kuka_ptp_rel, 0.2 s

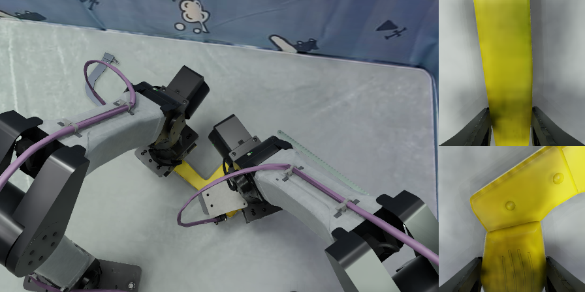R joints 43 100 49 -40 0 -76, 193 -46 13, 0 -1 -100, 87 49 0, 46. L joints -24 101 51 -41 0 -81, 243 120 14, -3 0 -100, 84 -54 -2, 29. Camera 53 -5 800, 28 4 -96, 15 -99 0

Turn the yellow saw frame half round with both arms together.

R: PTP_REL {A1 1.21, A2 -3.70, A3 1.42, A4 -5.26, A5 -0.04, A6 2.65}
R: GRIP(31.8)
L: PTP_REL {A1 -0.55, A2 -2.85, A3 2.08, A4 -5.03, A5 0.06, A6 0.90}
L: GRIP(15.9)
